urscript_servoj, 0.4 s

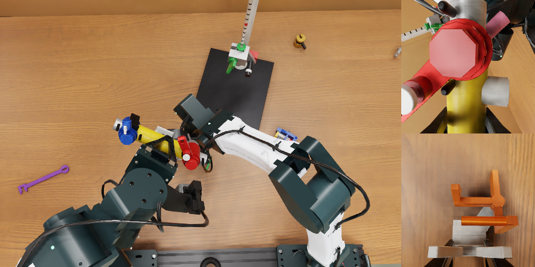R joints 43 118 75 -31 -17 -45, 284 76 33, 0 39 -92, 100 0 0, 25. L joints -55 49 67 -53 -30 90, 209 100 351, 81 -30 -50, -33 47 -82, 28. Camera 34 43 928, 32 -1 -95, -3 -100 0
servoj([0.7575, 2.0511, 1.3039, -0.5467, -0.2967, -0.7902]) # right
rq_move(186) # right
servoj([-0.9590, 0.8574, 1.1686, -0.9242, -0.5149, 1.5784]) # left
rq_move(179) # left

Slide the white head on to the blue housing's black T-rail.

servoj([0.7576, 2.0412, 1.3431, -0.5593, -0.2986, -0.7893]) # right
rq_move(255) # right
rq_move(255) # left
